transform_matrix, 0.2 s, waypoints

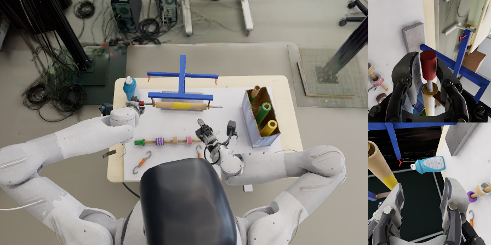R 429 -86 206, 87 40 -27, -24 -12 -96, 56. L 503 173 269, 70 -5 -71, 71 -4 71, 21. Camera 8 -3 1213, 40 -1 -92, -2 -100 1
right matrix: 0.423 -0.240 0.874 0.429 -0.906 -0.124 0.404 -0.086 0.011 -0.963 -0.269 0.206; gripper: 0.056
left matrix: 0.062 0.707 0.705 0.503 0.998 -0.042 -0.047 0.173 -0.003 0.706 -0.708 0.269; gripper: 0.021

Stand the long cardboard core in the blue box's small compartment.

right matrix: 0.537 -0.094 0.838 0.429 -0.843 -0.058 0.534 -0.096 -0.002 -0.994 -0.111 0.236
left matrix: 0.067 0.706 0.705 0.503 0.998 -0.043 -0.051 0.173 -0.006 0.707 -0.707 0.269; gripper: 0.015
